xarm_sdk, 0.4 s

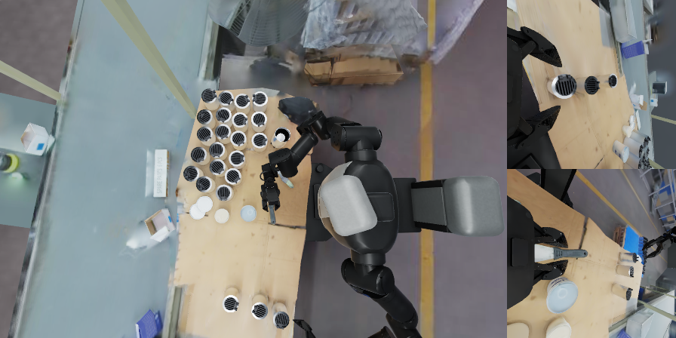R 279 26 164, -8 67 -74, 99 12 0, 32. L 217 598 160, 64 -31 -71, -44 -90 0, 92. Camera 370 -29 1425, 0 -12 -99, -100 2 0
right.set_servo_cartesian([279.0, 26.4, 163.5, -179.7, -42.7, 96.6])
right.set_gripper_position(290)
left.set_servo_cartesian([217.4, 597.6, 160.1, 179.8, -45.2, -25.9])
left.set_gripper_position(845)

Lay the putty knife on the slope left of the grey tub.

right.set_servo_cartesian([279.3, 27.2, 165.1, -179.8, -42.9, 96.8])
right.set_gripper_position(71)
left.set_servo_cartesian([237.9, 536.9, 141.1, 176.0, -44.0, -30.1])
left.set_gripper_position(850)
